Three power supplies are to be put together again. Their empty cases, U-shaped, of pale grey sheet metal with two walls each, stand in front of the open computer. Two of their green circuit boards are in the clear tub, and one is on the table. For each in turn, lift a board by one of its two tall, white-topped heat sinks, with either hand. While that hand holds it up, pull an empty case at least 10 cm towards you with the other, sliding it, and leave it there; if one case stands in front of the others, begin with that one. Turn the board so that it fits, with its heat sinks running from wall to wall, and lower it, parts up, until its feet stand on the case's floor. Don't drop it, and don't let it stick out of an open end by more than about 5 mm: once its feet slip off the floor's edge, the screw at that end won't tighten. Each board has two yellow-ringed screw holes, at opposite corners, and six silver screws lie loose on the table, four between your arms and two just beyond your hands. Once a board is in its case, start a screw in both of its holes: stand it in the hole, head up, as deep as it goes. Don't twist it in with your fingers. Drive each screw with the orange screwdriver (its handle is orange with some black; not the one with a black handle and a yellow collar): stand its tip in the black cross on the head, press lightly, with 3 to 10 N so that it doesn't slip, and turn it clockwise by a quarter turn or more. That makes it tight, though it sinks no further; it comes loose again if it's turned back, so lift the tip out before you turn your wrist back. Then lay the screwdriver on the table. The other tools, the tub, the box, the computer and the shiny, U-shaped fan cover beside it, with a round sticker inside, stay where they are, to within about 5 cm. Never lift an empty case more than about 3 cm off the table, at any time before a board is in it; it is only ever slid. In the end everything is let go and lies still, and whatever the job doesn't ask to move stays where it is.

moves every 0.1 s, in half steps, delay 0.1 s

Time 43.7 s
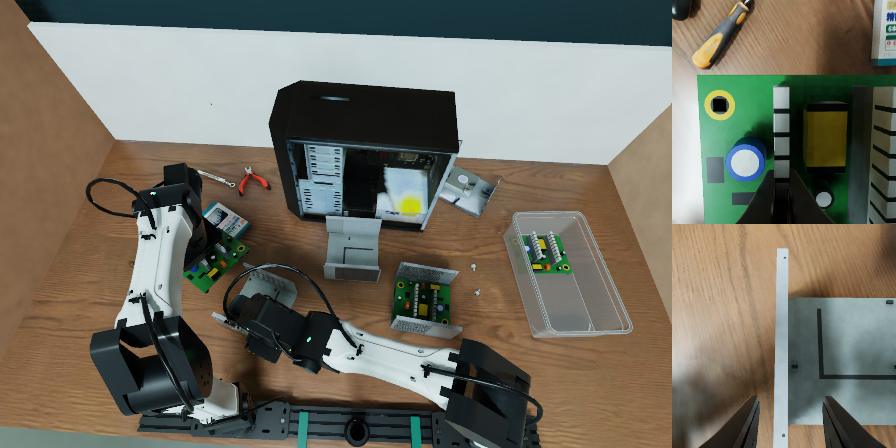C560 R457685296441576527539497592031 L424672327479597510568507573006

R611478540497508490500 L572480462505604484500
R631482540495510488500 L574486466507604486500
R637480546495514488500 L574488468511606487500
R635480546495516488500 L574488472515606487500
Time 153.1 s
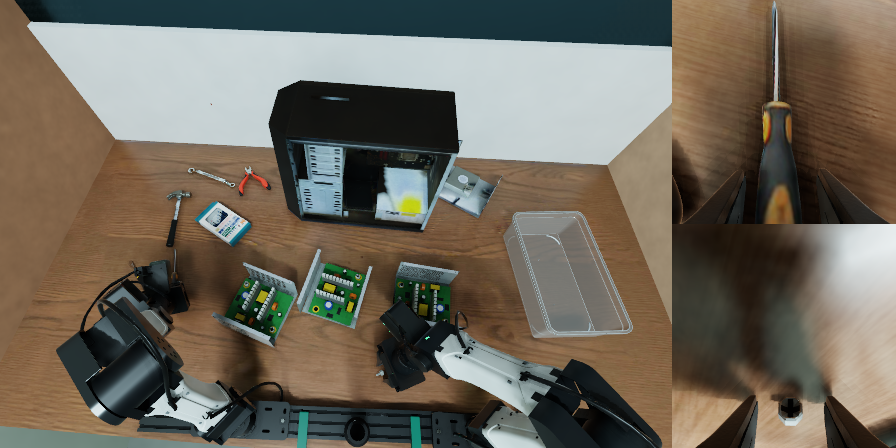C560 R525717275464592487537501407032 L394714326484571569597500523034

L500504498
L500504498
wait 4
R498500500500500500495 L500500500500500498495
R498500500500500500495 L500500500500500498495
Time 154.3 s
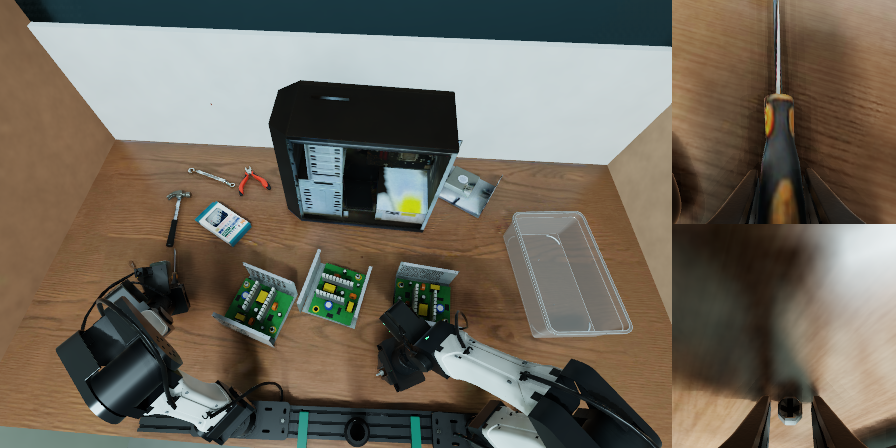C560 R525717275464592487537501407017 L394715326484571568597499524021

R500500500500502500491 L500498502502500500490
R500500500500502500494 L500498502502500500495
R500498500500502500495 L500498500500500500495
R500500500500500500495 L500498500500500500495
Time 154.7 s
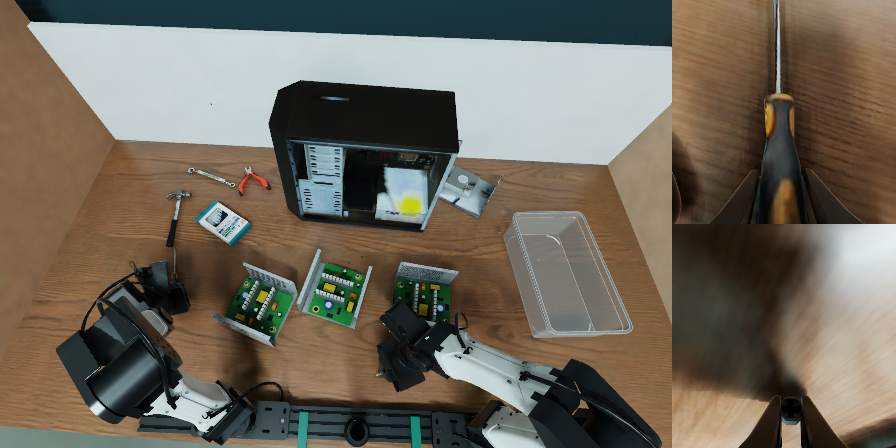C560 R525717275464592487536501407009 L394715326484571568597499524021

R500498502500500500495 L500498502500502500505
R500498502500500500505
hold
hold
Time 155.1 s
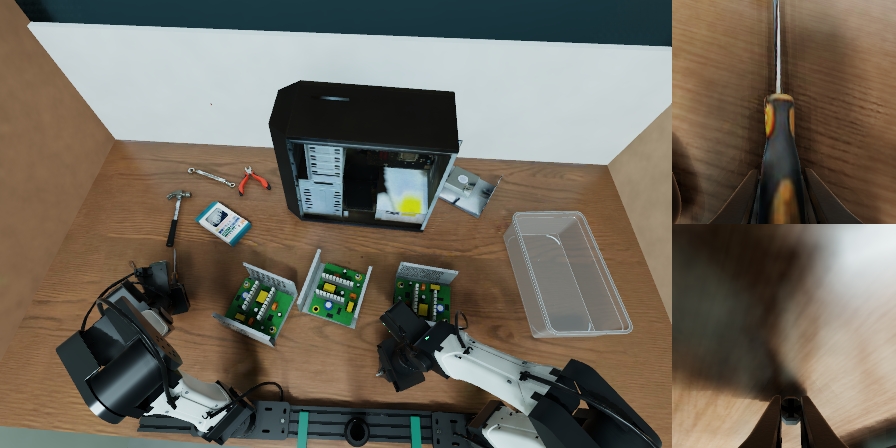C560 R525717275464592487536501407010 L394715326484571568597499524021

hold
R489468515508498504500 L489456513506500506500
R476436527517496509500 L475414526511502511500
R472422536523490509500 L495384522509508517500
R474422536528486506500 L510360525512514525500
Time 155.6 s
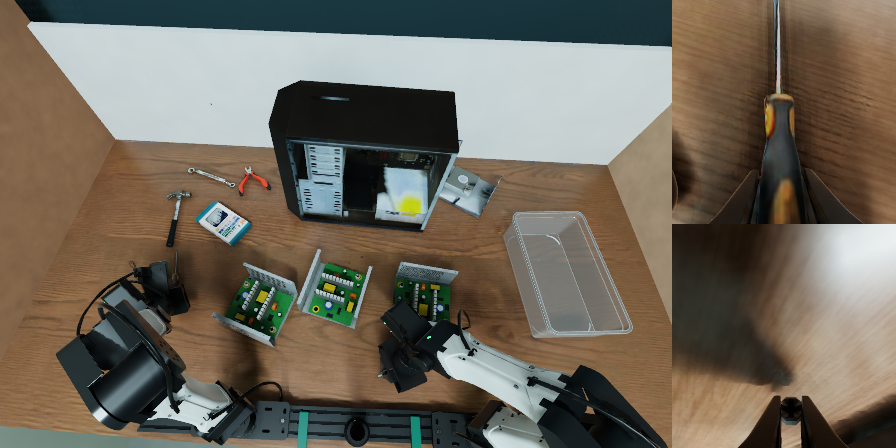C560 R524711276462592488537503407010 L395710325486573567597497524021

R483432525530476500500 L562384498503522524500
R489436519534468496500 L603416476495526520500
R488420527550454493500 L609406478495530524500
R488406531561440488500 L601390486498534526500
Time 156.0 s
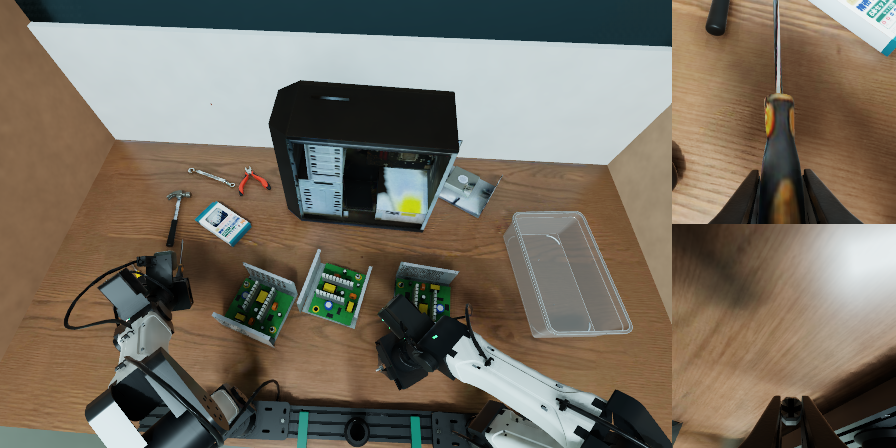C560 R523702276466594493549511414010 L410694322491574566599502511021

R473400548577422481500 L592376497502536530500
R460404561587408473500 L588364505504540530500
R431430584592408468500 L589364507506542530500
R410454604594414466500 L589370507504544528500
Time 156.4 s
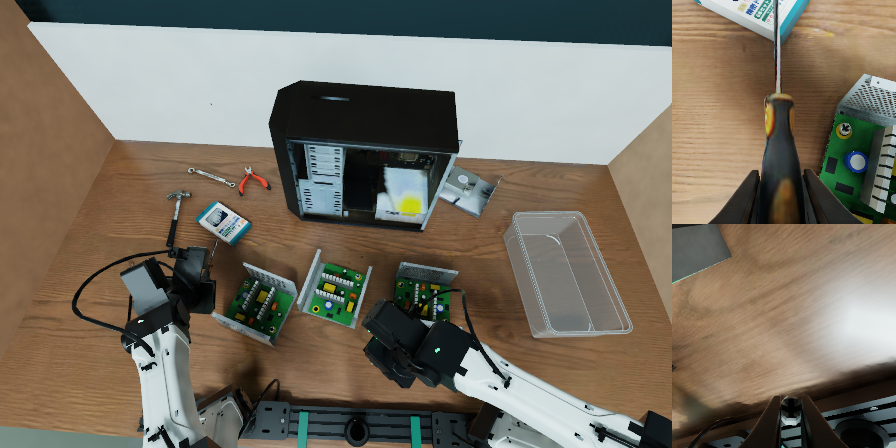C560 R516688281472595515581532450010 L429678318502578563599509487021

R405494616590426461500 L593380507501546524500
R411512616586436457500 L595386506501548522500
R423524613585444447500 L589400507503546520500
R428524608587446441500 L582414505503542518500
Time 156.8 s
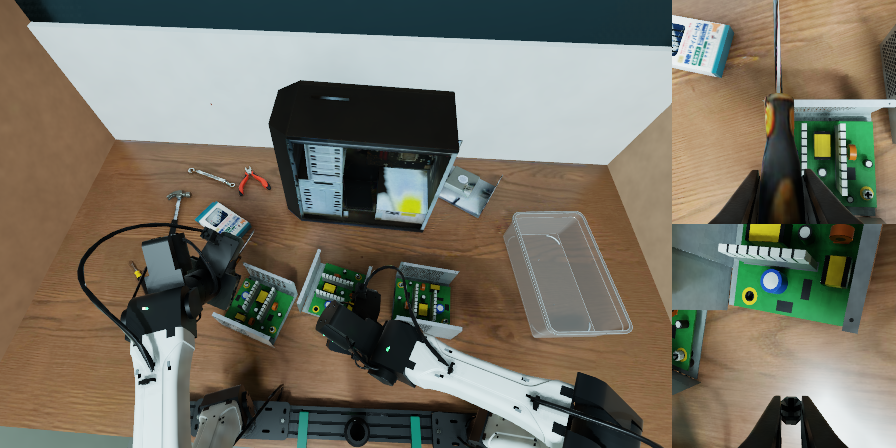C560 R499693298475586544595530495010 L447662317514581557590513459021

R436514598585454439500 L566440502501534514500
R445504585581462441500 L552456499501528512500
R460508563564476456500 L534464504505520510500
R470518542546488469500 L523460509509516510500
